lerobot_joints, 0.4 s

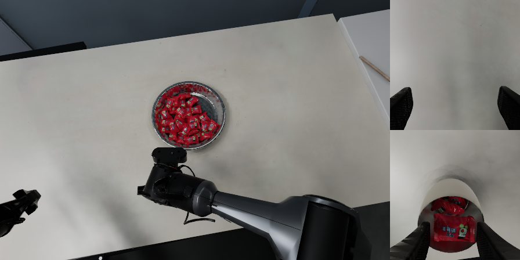R joints 60 105 -73 1 62 69, 171 4 91, -2 -2 -100, -19 -98 2, 45. L joints 24 54 -43 -1 60 -7, 202 367 160, 42 4 -91, 40 -90 14, 84. Camera 115 -43 760, 31 -5 -95, -18 -98 -1
{"right_j1.pos": 60.0, "right_j2.pos": 105.4, "right_j3.pos": -73.0, "right_j4.pos": 0.6, "right_j5.pos": 62.2, "right_j6.pos": 68.7, "right_grip.pos": 45, "left_j1.pos": 23.9, "left_j2.pos": 53.8, "left_j3.pos": -43.3, "left_j4.pos": -1.5, "left_j5.pos": 60.0, "left_j6.pos": -7.3, "left_grip.pos": 84}

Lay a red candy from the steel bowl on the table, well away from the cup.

{"right_j1.pos": 56.1, "right_j2.pos": 103.5, "right_j3.pos": -75.5, "right_j4.pos": 0.6, "right_j5.pos": 65.5, "right_j6.pos": 62.2, "right_grip.pos": 56, "left_j1.pos": 23.9, "left_j2.pos": 53.8, "left_j3.pos": -43.3, "left_j4.pos": -1.5, "left_j5.pos": 60.0, "left_j6.pos": -7.3, "left_grip.pos": 84}
